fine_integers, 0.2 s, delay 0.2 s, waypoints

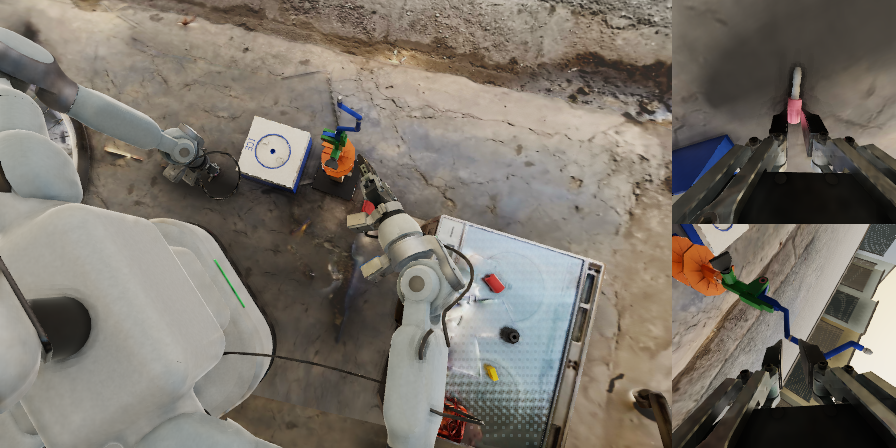R 482 19 509, 22 90 -38, -33 43 84, 19. L 155 370 15, 4 2 -100, -33 95 0, 14. Camera 319 -126 1253, 6 9 -99, 83 -56 0
48187,1941,50873,-2374,23288,14823,1853,15466,37037,1465,-5119,30526,136,1385

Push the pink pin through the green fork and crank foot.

48330,4011,44809,-6438,19236,13637,5606,18556,35628,8362,-5175,30623,68,0
